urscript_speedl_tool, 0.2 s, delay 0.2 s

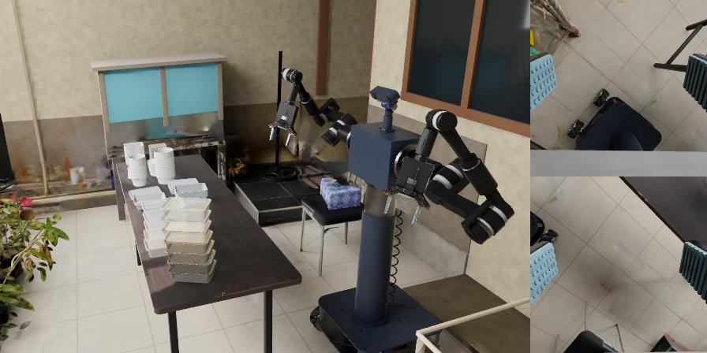R 71 667 2335, -26 96 -10, -86 -19 47, 84. L 447 666 1414, -27 96 -12, -87 -19 46, 84. Base. Camera 1009, 0 34 94, 100 0 0

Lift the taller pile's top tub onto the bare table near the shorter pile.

speedl(in_tool([0.000, 0.000, 0.000, 0.00, 0.00, 0.00]), a=5) # right
rq_move(0) # right
speedl(in_tool([0.000, 0.000, 0.000, 0.00, 0.00, 0.00]), a=5) # left
rq_move(0) # left
set_base([0.045, -0.020, 0.00])
